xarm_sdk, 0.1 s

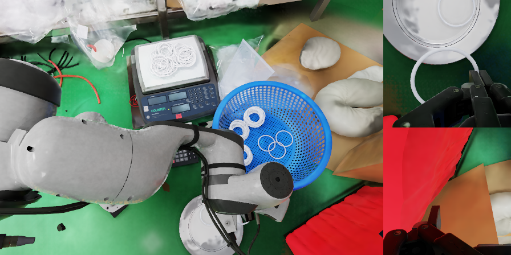R 348 -361 399, 48 -2 -88, -1 100 -3, 89. L 203 -57 178, -5 1 -100, 52 86 -2, 5. Camera 55 3 963, 26 27 -93, 71 -71 0
right.set_servo_cartesian([348.2, -361.2, 398.9, -178.1, 28.4, -178.4])
right.set_gripper_position(850)
left.set_servo_cartesian([202.9, -57.3, 178.2, -178.7, -2.7, 148.7])
left.set_gripper_position(52)

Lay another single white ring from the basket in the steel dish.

left.set_servo_cartesian([151.6, -64.0, 118.8, -180.0, 0.1, 149.8])
left.set_gripper_position(0)
